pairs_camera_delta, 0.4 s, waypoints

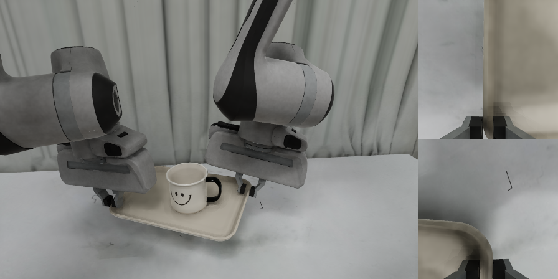R 80 104 552, -18 95 26, 95 24 -22, 11. L -193 122 528, 9 94 34, 94 3 -33, 9. Camera 421, 0 -91 -42

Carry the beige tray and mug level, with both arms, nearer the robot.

R: position x=+6 y=-9 z=-9 rotation rx=-0.2 ry=+0.6 rz=-0.2 grip=-11 | L: position x=+4 y=-11 z=-7 rotation rx=+0.2 ry=+0.3 rz=+0.0 grip=-9
